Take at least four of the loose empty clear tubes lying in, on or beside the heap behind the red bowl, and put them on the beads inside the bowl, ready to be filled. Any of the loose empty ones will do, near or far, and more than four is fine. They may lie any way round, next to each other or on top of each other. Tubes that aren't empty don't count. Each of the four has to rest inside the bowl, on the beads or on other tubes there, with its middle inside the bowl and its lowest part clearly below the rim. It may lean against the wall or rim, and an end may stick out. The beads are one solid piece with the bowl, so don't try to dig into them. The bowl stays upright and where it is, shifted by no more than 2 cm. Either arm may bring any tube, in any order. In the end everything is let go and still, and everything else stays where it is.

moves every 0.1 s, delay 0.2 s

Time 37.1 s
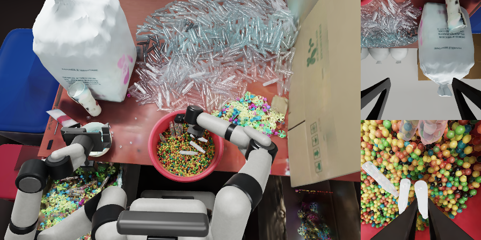C567 R513784347501598479540519590015e558695306 L425688325497560580400498498089e388705234

R487494504502497502516
R487494503502497502511
R488494504502497502500
R488494504502497502500
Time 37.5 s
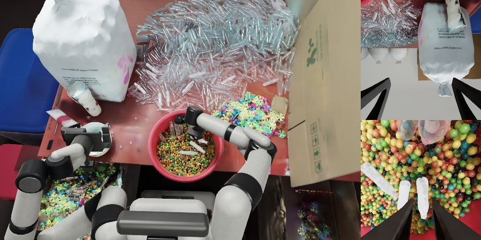C567 R513784347501598479540519590029e558696306 L425688325497560580400498498089e388705234

R487493503502497503500
R490495503501498502500
R495496503
R498498502
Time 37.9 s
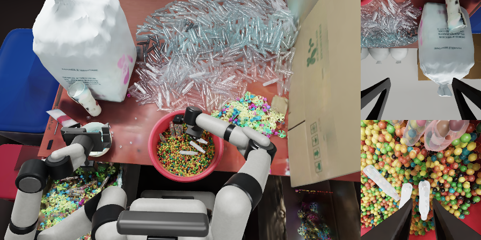C567 R510784347500598480538519591029e558696306 L425688325497560580400498498089e388705234

hold
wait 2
R498486501
R497472503
R491458513
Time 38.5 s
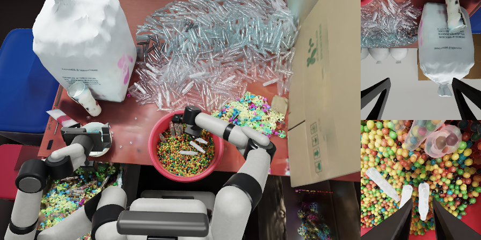C567 R509782348499598480537519591029e557693307 L425688325497560580400498498089e388705234

R489453522
R483465527
R477477527502501500500
R477486525
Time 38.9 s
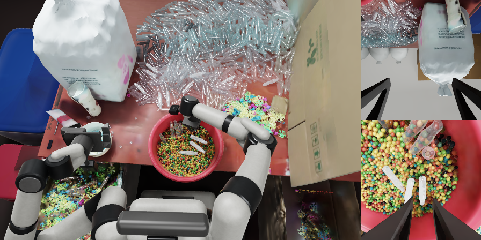C567 R504765357500598481538518591029e551684311 L425688325497560580400498498089e388705234

R485490517e478489507
R483492520506506503507e486499505
R480496524509513505507
R480501523508516506507
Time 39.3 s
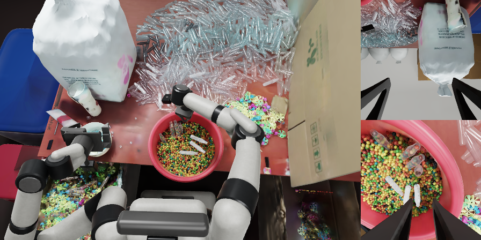C567 R497762364497599484540516590032e544683314 L425688325497560580400498498089e388705234

R482505517507516506500
R484507514507516506505
R484508512508515507500
R484508512508515507505
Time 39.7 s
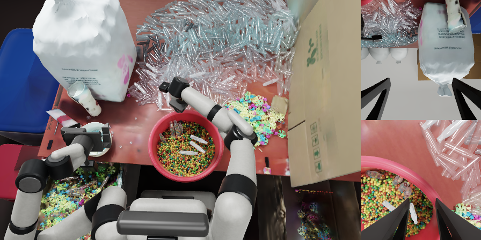C567 R490761375486599501559508580040e541693314 L425688325497560580400498498089e388705234

R486509512508515506500e487542491
R486510512508515506500e483539489
R484509511507515507500
R482508512508515507500
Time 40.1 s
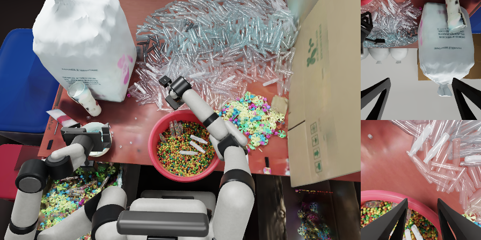C567 R484763383479596521577503564044e535711310 L425688325497560580400498498089e388705234

R482508513509515507500
R481509515509515508500
R483509516509515508500
R482511517509515507500
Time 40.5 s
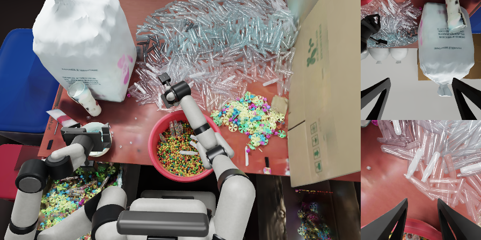C567 R478765389476590536587503549044e526722305 L425688325497560580400498498089e388705234

R483512517508515506500
R489510510504509504500
R492509507501504502500
R495510510501504501500e481498498
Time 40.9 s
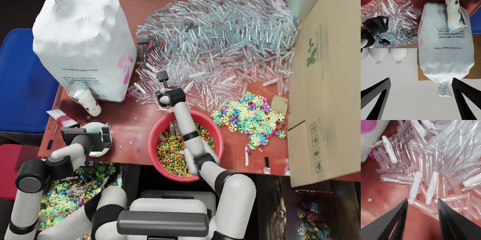C567 R472768396476583550594507534044e515727301 L425688325497560580400498498089e388705234

R494510509502503500500e479498497
R489507505
R492508502500501501500
R498507504
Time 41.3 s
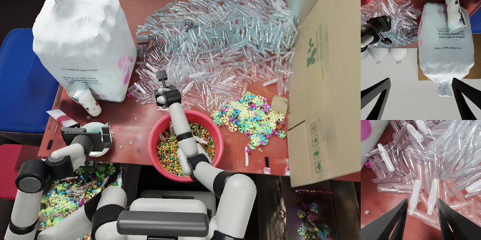C567 R469771399478582553595506530044e510726300 L425688325497560580400498498089e388705234

R498504504500502501500
R498504503
R499503504501501500500
R499504504e491498499
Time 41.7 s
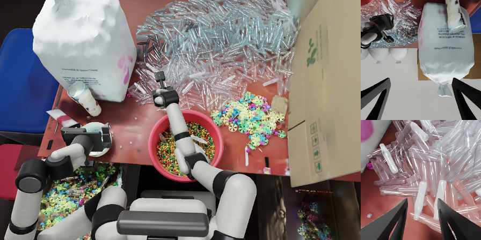C567 R467774400477581553595508529044e508725301 L425688325497560580400498498089e388705234

R500503503501501499500e491498499
R497502500
R498503499
R499503499
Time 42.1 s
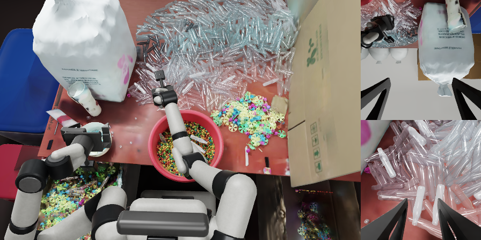C567 R467774402478580555596507528044e506724301 L425688325497560580400498498089e388705234

R500502499
hold
hold
R500512494498501499487
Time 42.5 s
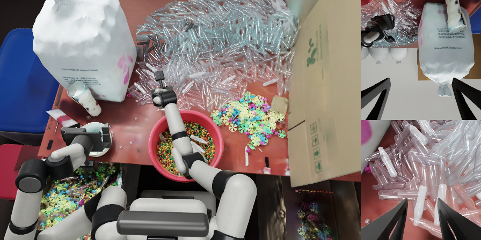C567 R467775402478581555596507528044e505724301 L425688325497560580400498498089e388705234

R499522490497502498487
R500520491497502498493
R501517494498501498500
R501514497499501498500
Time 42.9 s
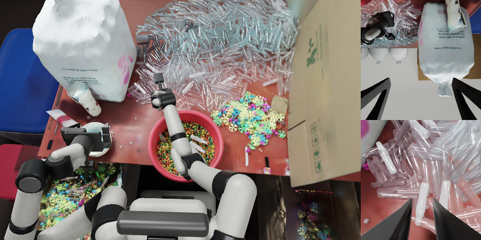C567 R466781399480583552596507527030e505725300 L425688325497560580400498498089e388705234

R500509498
R501508500
R500508501
R500507500
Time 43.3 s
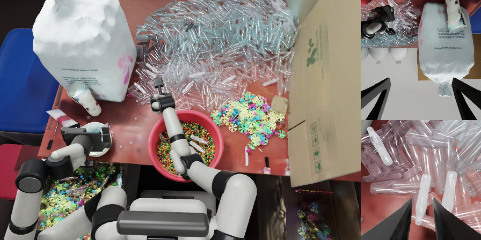C567 R466785398481583552596506526030e504725300 L425688325497560580400498498089e388705234

R501506501
R501505502
R500505501
R500503501
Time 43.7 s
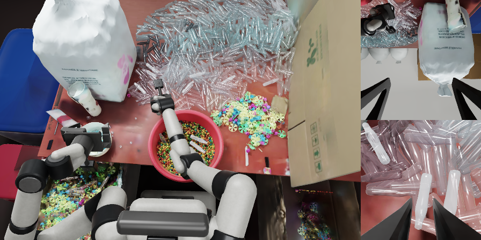C567 R466788398481583552597506525030e504724300 L425688325497560580400498498089e388705234

R501503501
R501504502
R501506502
R500505502
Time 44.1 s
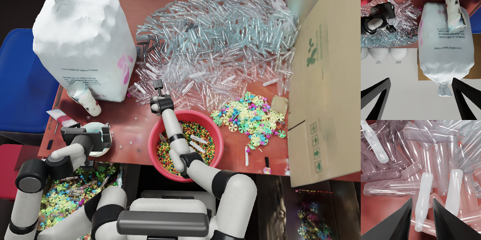C567 R465789398482584551597505525030e504723301 L425688325497560580400498498089e388705234

R500500500
R500500500
R500502499
R501505498
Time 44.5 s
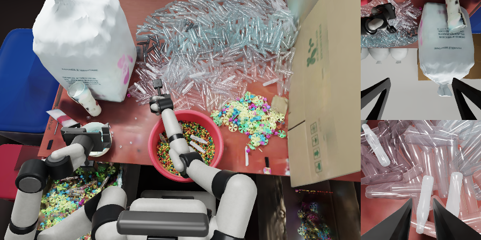C567 R465788398482583553597505525030e503723301 L425688325497560580400498498089e388705234

hold
hold
R501501501500500500489
R502502501500500500489
R502503500500500500484
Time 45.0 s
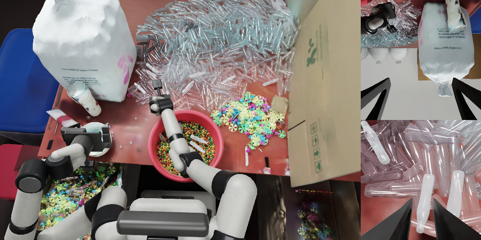C567 R465789398482583552597505525026e503723301 L425688325497560580400498498089e388705234

R502502501501500500491
R501502501500500500493
R501501500500500500493
R501501500500500500493
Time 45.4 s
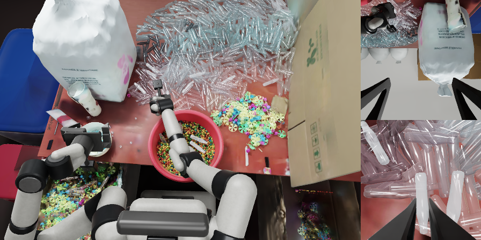C567 R465789398482583553597506525017e503723301 L425688325497560580400498498089e388705234

hold
hold
hold
R501492500
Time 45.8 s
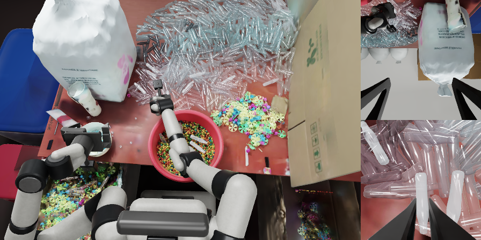C567 R465789398482583552597506525017e503723301 L425688325497560580400498498089e388705234

R501484500
R500470499
R499461497
R503453490501495500490
R507451482502490500490
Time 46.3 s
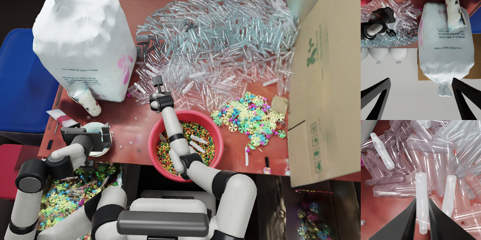C567 R465778399481583553597506525017e505726299 L425688325497560580400498498089e388705234

R514461470504486500490
R520471463506484500490
R522486461505485499490
R522496463503486497490
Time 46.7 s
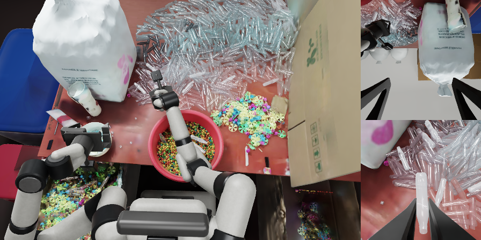C567 R468757390470577556590504543017e515732294 L425688325497560580400498498089e388705234

R515499469502488497490
R515500469502487497490
R515501466502486497490
R516503469501488497490
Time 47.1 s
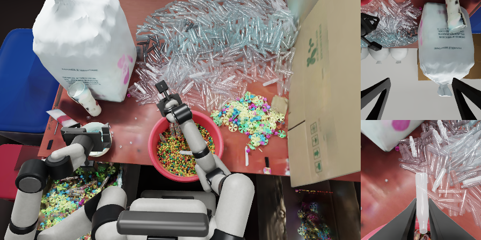C567 R475754377461574554581499559017e533738288 L425688325497560580400498498089e388705234

R515505470500487497490
R515506467499485496490
R514506471499487496490
R514507472497488496490
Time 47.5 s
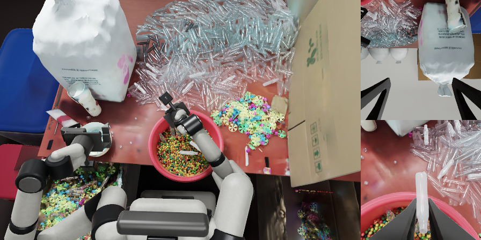C567 R481755364454576546568496573017e550736283 L425688325497560580400498498089e388705234

R513509468495486496490
R512508473495488497490
R514510474494489497490e533473499
R514512470492488497490e534467500
